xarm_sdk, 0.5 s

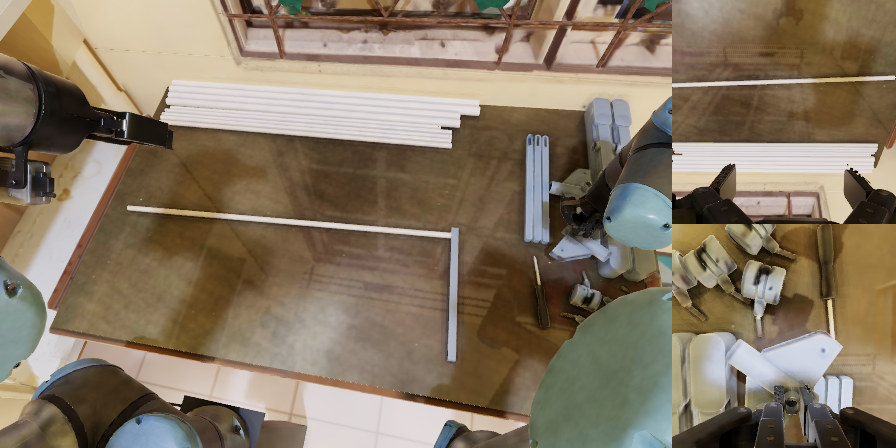R 500 -341 90, 0 0 -100, 2 100 0, 15. L 370 333 428, 49 -1 -87, 1 100 -1, 87. Camera 102 -15 811, 42 17 -89, 19 -98 -9
right.set_servo_cartesian([499.8, -341.0, 89.9, -179.8, 0.1, 179.1])
right.set_gripper_position(141)
left.set_servo_cartesian([369.7, 332.7, 427.8, -179.4, 29.2, 179.7])
left.set_gripper_position(846)

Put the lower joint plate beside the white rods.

right.set_servo_cartesian([534.9, -198.8, 122.6, -179.7, 0.2, 179.1])
right.set_gripper_position(3)
